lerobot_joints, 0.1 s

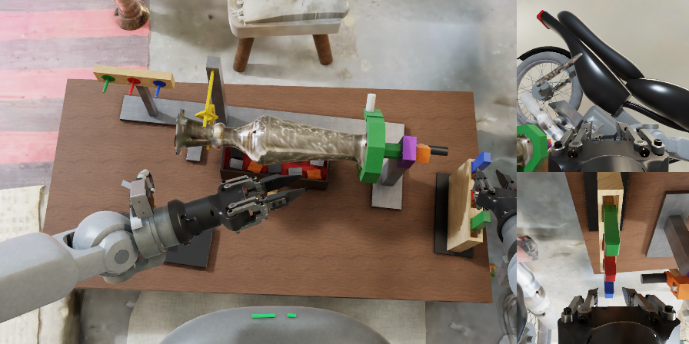R joints -78 21 16 116 -101 14 -36, 461 -379 328, 73 -6 -68, 9 100 1, 35. L joints 12 -24 64 -112 -95 -19 33, 367 -13 513, 32 -94 8, -74 -20 64, 34. Camera 135 35 1289, 31 1 -95, 4 -100 0
{"right_j1.pos": -78.1, "right_j2.pos": 20.6, "right_j3.pos": 15.7, "right_j4.pos": 116.5, "right_j5.pos": -100.7, "right_j6.pos": 13.5, "right_j7.pos": -36.2, "right_grip.pos": 36, "left_j1.pos": 12.2, "left_j2.pos": -24.3, "left_j3.pos": 63.6, "left_j4.pos": -111.7, "left_j5.pos": -95.0, "left_j6.pos": -18.8, "left_j7.pos": 33.4, "left_grip.pos": 35}

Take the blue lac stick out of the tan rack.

{"right_j1.pos": -76.3, "right_j2.pos": 22.0, "right_j3.pos": 14.5, "right_j4.pos": 115.1, "right_j5.pos": -101.7, "right_j6.pos": 14.4, "right_j7.pos": -35.8, "right_grip.pos": 36, "left_j1.pos": 12.2, "left_j2.pos": -24.3, "left_j3.pos": 63.6, "left_j4.pos": -111.7, "left_j5.pos": -95.0, "left_j6.pos": -18.8, "left_j7.pos": 33.4, "left_grip.pos": 36}
